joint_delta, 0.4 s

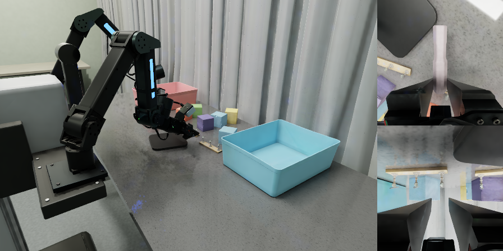R joints 27 135 47 58 27 14, 451 -110 61, 88 -6 -47, 7 100 0, 24. L joints -13 122 72 -26 5 -44, 404 136 85, 20 -15 -97, -47 85 -23, 22. Camera -80 -836 470, 52 76 -39, 82 -57 -1

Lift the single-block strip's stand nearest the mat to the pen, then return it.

R502505503502500500499 L494456444636583608478
